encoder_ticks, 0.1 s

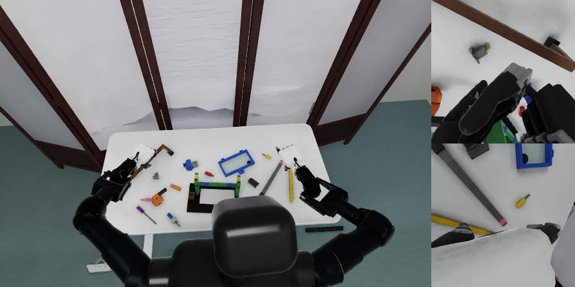R joints 48 -54 24 97 -113 5 -24, 506 -285 156, 33 10 -94, 90 28 34, 95, tips -18 113 192, -9 206 181, -25 143 149, -46 148 144, -68 151 138. L joints -82 46 27 -60 84 15 -10, 546 329 120, 10 -30 -95, 88 -41 22, 42, tips 44 112 189, 44 190 193, 49 130 148, 69 134 140, 89 138 129. Camera -104 41 1182, 57 -2 -82, -4 -100 -1
2595,1439,2318,3147,760,2101,1773,95,-18,113,192,-9,206,181,-25,143,149,-46,148,144,-68,151,138,1116,2567,2352,1366,3000,2220,1929,42,44,112,189,44,190,193,49,130,148,69,134,140,89,138,129

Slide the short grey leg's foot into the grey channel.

2595,1439,2318,3147,760,2101,1773,95,-18,113,192,-9,206,181,-25,143,149,-46,148,144,-68,151,138,1128,2541,2393,1416,3106,2303,1854,48,44,113,189,44,190,193,49,130,148,69,134,140,89,138,129
